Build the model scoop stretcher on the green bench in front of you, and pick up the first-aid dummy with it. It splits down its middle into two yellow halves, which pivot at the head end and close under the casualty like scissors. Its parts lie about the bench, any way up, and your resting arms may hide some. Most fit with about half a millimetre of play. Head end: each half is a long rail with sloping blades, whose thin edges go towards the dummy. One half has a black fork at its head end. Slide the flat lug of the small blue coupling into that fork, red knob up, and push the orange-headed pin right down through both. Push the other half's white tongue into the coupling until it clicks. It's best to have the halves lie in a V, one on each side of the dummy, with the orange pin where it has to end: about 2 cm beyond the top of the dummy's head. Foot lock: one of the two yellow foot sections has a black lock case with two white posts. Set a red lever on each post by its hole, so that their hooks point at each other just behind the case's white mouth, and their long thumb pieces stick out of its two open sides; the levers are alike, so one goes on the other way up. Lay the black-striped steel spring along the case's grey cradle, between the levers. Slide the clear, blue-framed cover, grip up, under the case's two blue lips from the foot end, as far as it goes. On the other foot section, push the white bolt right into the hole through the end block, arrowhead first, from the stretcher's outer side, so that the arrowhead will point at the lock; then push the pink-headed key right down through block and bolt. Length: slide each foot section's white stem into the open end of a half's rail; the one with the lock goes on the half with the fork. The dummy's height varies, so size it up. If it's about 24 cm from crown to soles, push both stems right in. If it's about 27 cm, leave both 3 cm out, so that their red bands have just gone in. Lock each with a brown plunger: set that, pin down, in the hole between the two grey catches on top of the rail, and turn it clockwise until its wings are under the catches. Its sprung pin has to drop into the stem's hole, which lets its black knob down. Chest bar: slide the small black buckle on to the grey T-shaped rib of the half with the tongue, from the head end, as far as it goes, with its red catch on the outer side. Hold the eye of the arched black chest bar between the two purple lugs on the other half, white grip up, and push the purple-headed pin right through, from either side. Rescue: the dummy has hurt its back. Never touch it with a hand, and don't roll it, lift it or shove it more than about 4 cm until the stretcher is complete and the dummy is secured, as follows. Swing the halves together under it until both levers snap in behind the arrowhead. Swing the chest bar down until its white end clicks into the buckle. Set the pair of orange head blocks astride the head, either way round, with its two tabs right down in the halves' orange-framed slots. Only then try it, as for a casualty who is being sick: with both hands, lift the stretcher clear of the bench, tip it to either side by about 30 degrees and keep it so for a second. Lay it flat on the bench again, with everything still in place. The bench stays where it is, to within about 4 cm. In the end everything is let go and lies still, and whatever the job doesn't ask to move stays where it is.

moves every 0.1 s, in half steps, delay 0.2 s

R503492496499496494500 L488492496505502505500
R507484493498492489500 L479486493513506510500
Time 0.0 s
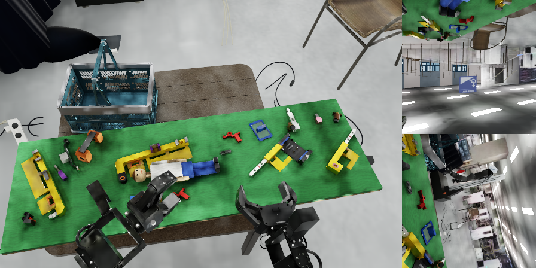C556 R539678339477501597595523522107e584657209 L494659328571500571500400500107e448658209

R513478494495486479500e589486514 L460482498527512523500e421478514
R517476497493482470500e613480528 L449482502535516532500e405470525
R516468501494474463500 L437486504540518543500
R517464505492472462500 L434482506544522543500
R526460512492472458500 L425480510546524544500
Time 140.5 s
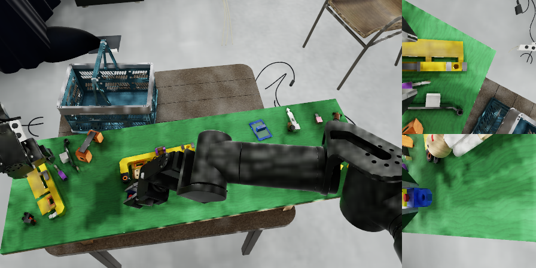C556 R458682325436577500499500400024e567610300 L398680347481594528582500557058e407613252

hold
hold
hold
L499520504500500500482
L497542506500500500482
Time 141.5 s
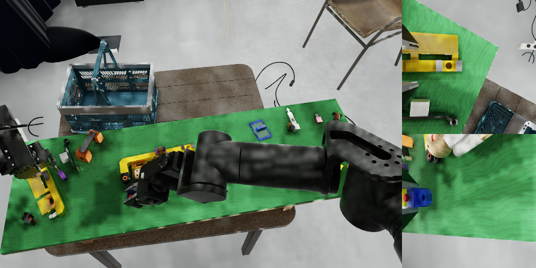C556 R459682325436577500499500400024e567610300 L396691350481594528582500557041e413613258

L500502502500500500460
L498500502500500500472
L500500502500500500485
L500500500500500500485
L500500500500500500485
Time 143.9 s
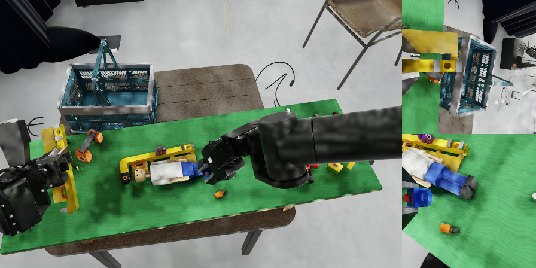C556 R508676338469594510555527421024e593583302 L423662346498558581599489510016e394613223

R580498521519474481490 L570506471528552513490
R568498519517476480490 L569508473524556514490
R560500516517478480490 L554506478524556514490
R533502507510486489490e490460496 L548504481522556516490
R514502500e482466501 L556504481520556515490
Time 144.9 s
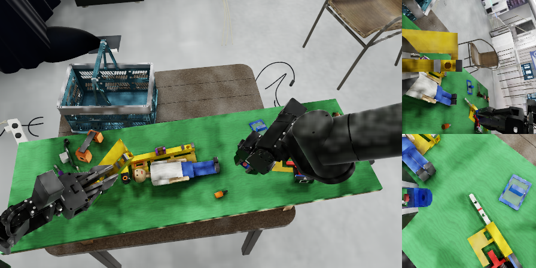C556 R530675344484596524579527444024e599570299 L454665333571533562556526421016e396619221

R503498505 L562490490514556525490
R503500505 L554488492512556524490
L541490494510556526490
L543488497512556528490
Re488488500 L554488494512556528490e548502579
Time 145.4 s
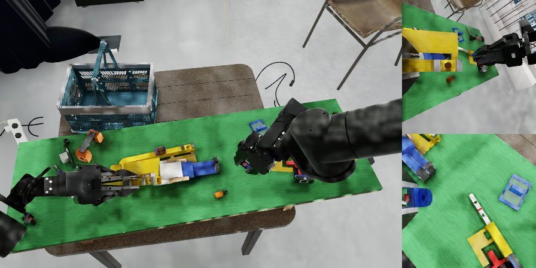C556 R530675344484596523579527445024e597567299 L467666328585547522501540408016e403623236

Re486488502 L560488491509556530490e552498577
L558488491509554530490
L550488494509554532490
L543492495509554534490
L550492494510552536490
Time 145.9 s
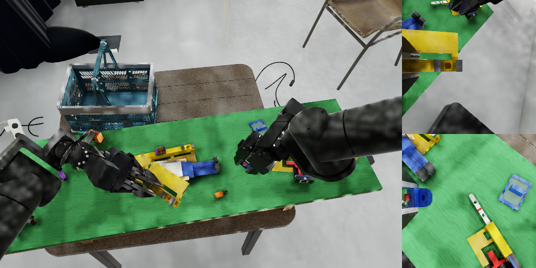C556 R530675344484596523579527445024e595566300 L479666323570570485446538425016e416622255

L558492489510552538490
L553496488508550538490
L544500493510550538490e567446561
L537506494509542534490e561444552
Re490492500 L533508495509536534490
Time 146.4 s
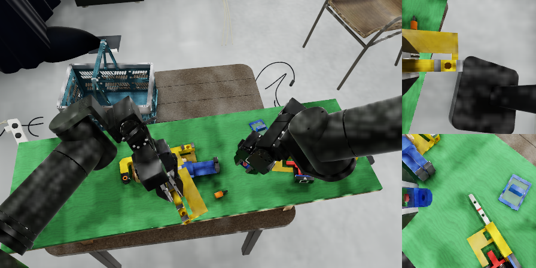C556 R530675345484596524579527445024e595566300 L490666320531589466409517461016e431616271

Re490492500 L521536495505524521490
L517560497503512509490
L502564498e527498508
L503554496e523492510
L493526503
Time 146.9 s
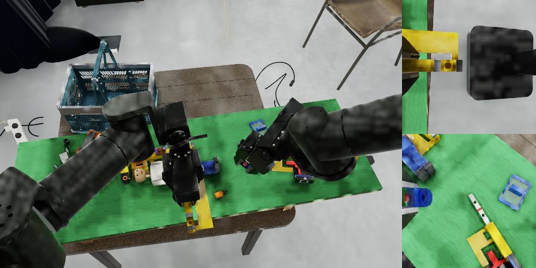C556 R530675345484596524579527445024e594565300 L496675319507594466402501482016e444610278

L498508502
hold
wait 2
R496486499498504502490
R494472501493508505490
R480472509484516514490
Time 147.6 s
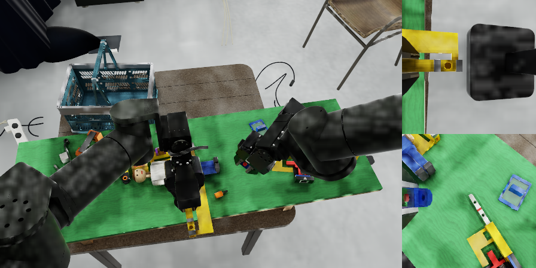C556 R530675344484596523578527444024e594565300 L495680319506594466402500483016e446610279

R471482516476522521490
R458498522471530528490
R450510522465534531490
R441518525463534531490
R439522527465536531490
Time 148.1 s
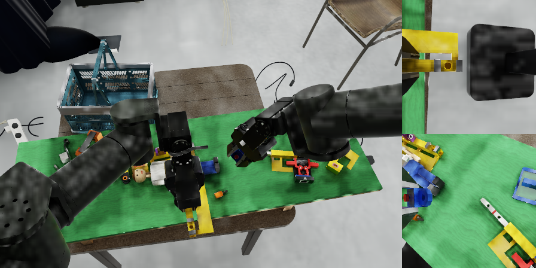C556 R523671347471595509562525425024e596569300 L496680319506594466402500483016e446610279

R438526522465534531490
R440528521463534531490
R447528516467530527490
R454528511472526524490
R465524505479518517490
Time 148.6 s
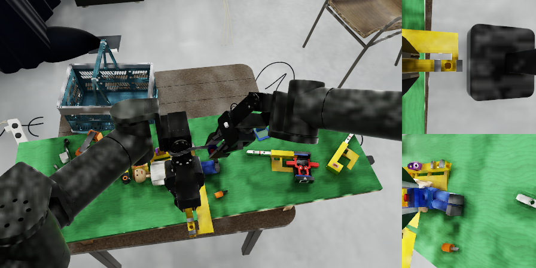C556 R508675353446584492529510405024e589586303 L496680319506594466402500483016e446610279

R470522499486510510490
R482512497495504505490
R492506497
hold
hold
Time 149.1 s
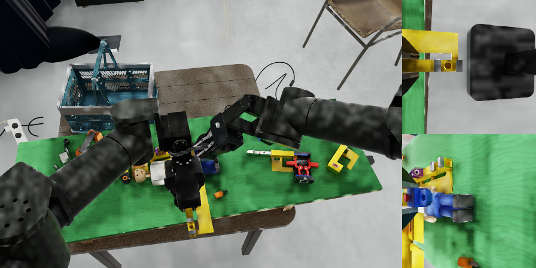C556 R501679354436576489518501402024e584595303 L496680319506594466402500483016e446610279

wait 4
R502502498
R503502496
R497502495
R492500497
R488500496
R488500498
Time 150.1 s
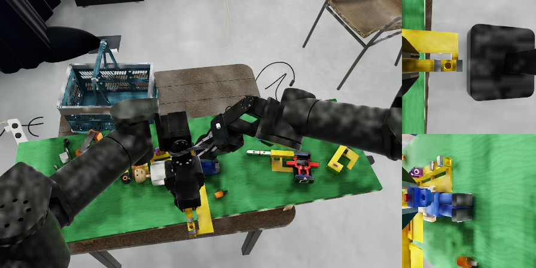C556 R501679354436576489518501402024e585595303 L496680319506594466402500483016e446610279

R486500498
R486500498
R490500498
R496500499
hold
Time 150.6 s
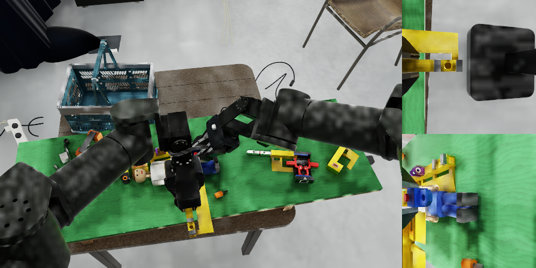C556 R498680353436576489518501402024e583596303 L496680319506594466402500483016e446610279

hold
R492500499
R486500498
R482500497
R486500498
R485500496
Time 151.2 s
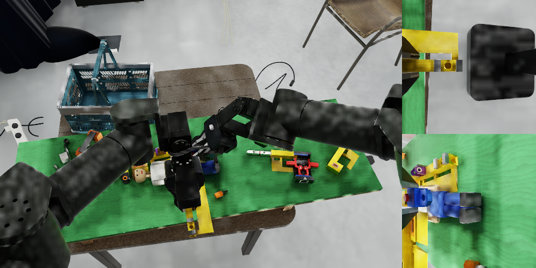C556 R496680353436576489518501402024e582596304 L495680319506594466402500483016e446610279

R483500495
R486500496
R492500497
hold
hold
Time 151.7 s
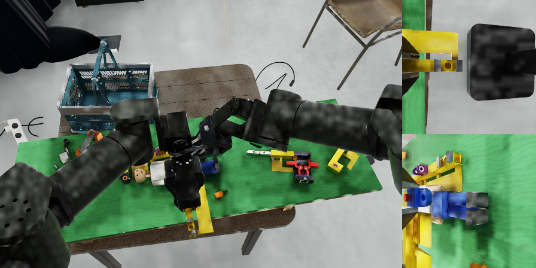C556 R494680353436576489518501402024e580596304 L495680319506594466402500483016e446610279

hold
R498500500500500500515
R498500500500500500515
R498500500500500500513
hold
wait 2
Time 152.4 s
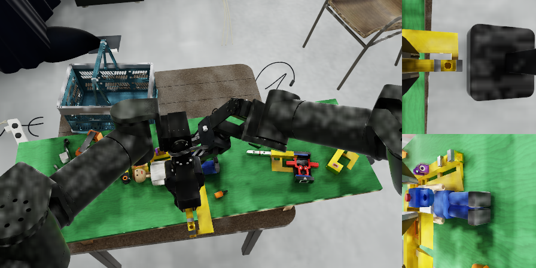C556 R493680352436576489518501402037e580596304 L496680319506594466402500483016e446610279

hold
R508490501
R514482502
R519468505
R521460505
R519454505
R515454504
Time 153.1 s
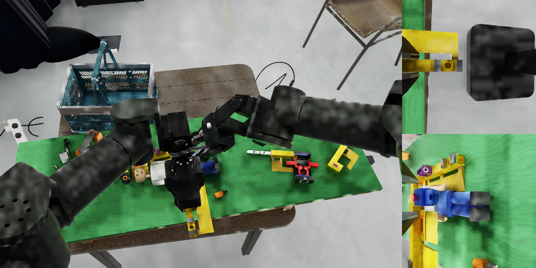C556 R496676353436576489517500402037e583593304 L496680319506594466402500483016e446610279

R510470502
R504486501
hold
hold
hold
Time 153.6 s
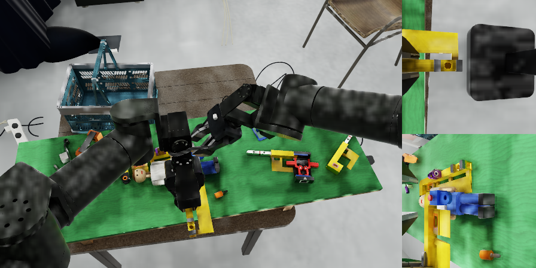C556 R498669353436576489517501402037e587589304 L496680319506594466402500483016e446610279

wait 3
R506490501501502506500 L500492500500498500490
R512478502500506512500 L498486500500494500490
R522478503500518528509 L498480502500494500490
R522480503500528540509 L496480501500494500490
R537496498495536546514 L498484502500486500490e470474499
R537498494492540547509 L494488501500478500490e460472496
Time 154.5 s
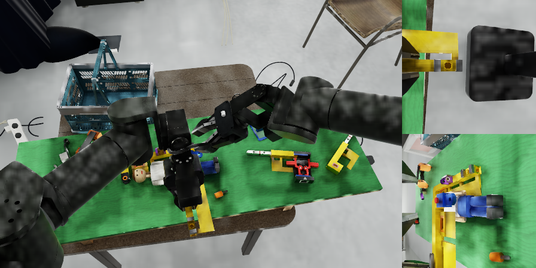C556 R501664354425566496508503400042e596590301 L496677319507594466402499479016e443608278

R545504495489546545513 L488490502501476504490
R545504495489548545509 L490490500502476502490
R548506493487548543514 L492492499500474500490
R550512492484548538510 L492494501500470500490
R550512494480550535514 L492496501500468500490
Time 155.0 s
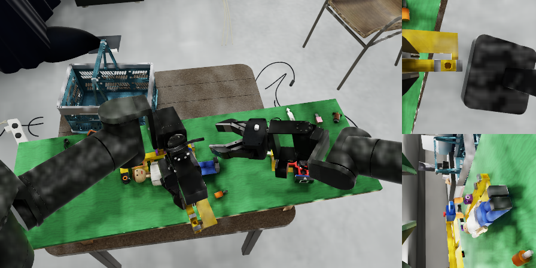C556 R510662356409531528469493405060e615602290 L495675319512594468408499460016e435605277

R550512494478552535510 L492496501500468498490
R550514492475552530514 L490498500500468498490
R550516492473552528510 L490500498500468500490
R550512494471552528514e516536464 L492502499500468500490
R548514491469550528509e512536465 L492502499500470500490
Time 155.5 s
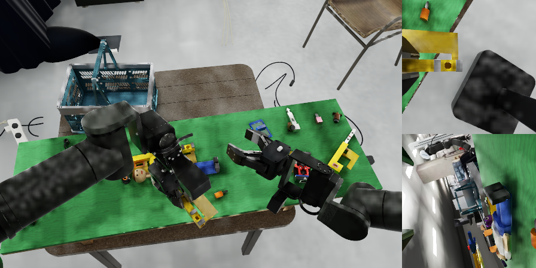C556 R524663357425513565436463433080e623612280 L493674320521594474424499436016e426604273

R550514494468550525513 L490504498498470500490
R550516494466550525509 L490506498498468500490
R550512494462548522513 L490508498500468500490
R546514493460546522509 L490508498500468500490
R545510497460546522506 L490508498500468500490
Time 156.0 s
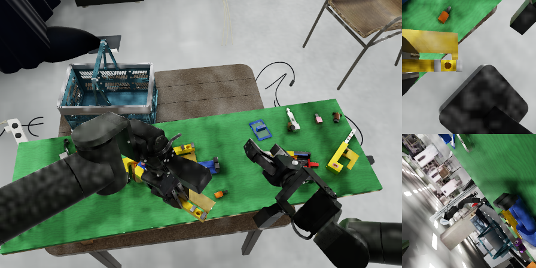C556 R538666357458523588426435482099e625618274 L491675320527594480445498416016e420604268

R543512495458544522500 L490510498500470500490
R541510496458542522500 L490512498500470500490
R541510496456540521500 L490512500500470500490
R541512498454538521500 L490512498500474500490
R540510500452538521500 L490512498500476500490
